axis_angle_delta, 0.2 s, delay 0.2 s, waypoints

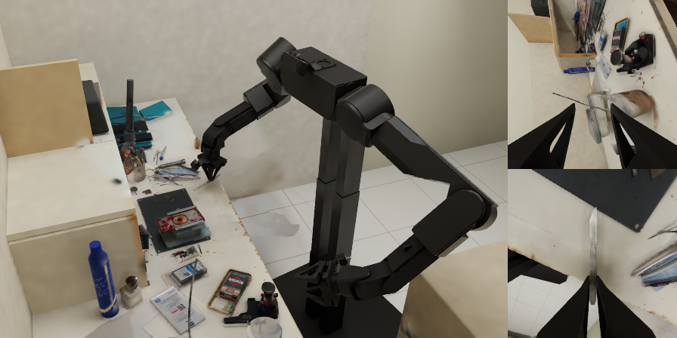R 272 -428 54, 13 4 -99, 31 -95 0, 10. L 392 333 215, 60 -72 -34, -21 26 -94, 54. Base. Camera 1019 1112 1261, -43 -70 -56, -85 52 0

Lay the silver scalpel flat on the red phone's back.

right position: -0.2 0.1 0.6; rotation: 0.44 0.11 -0.89 0.4; gripper: 0.0
left position: 0.0 -0.1 0.0; rotation: -0.42 -0.75 -0.51 0.7; gripper: 5.4
base: 0.0 0.0 0.0
